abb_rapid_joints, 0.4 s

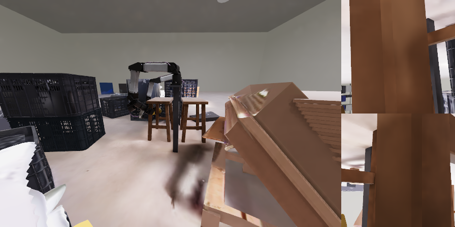R joints 14 194 120 -49 -45 45, 257 -128 211, -55 60 -59, -72 -69 -3, 75. L joints -14 177 99 -44 45 -45, 254 124 285, -54 -59 -60, 71 -70 4, 75. Camera -48 1111 545, 11 -96 -26, -99 -11 0
T_ROB_R: MoveAbsJ [13.6,194.5,119.7,-48.9,-45.0,44.6], vmax, fine, tool0;
T_ROB_R: g_MoveTo 74.8;
T_ROB_L: MoveAbsJ [-14.2,176.5,98.6,-44.3,44.9,-45.2], vmax, fine, tool0;
T_ROB_L: g_MoveTo 75.1;

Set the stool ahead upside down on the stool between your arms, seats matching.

T_ROB_R: MoveAbsJ [13.9,194.6,120.0,-52.0,-44.0,43.7], vmax, fine, tool0;
T_ROB_R: g_MoveTo 75.5;
T_ROB_L: MoveAbsJ [-14.3,177.0,98.4,-47.1,44.6,-45.3], vmax, fine, tool0;
T_ROB_L: g_MoveTo 76.3;
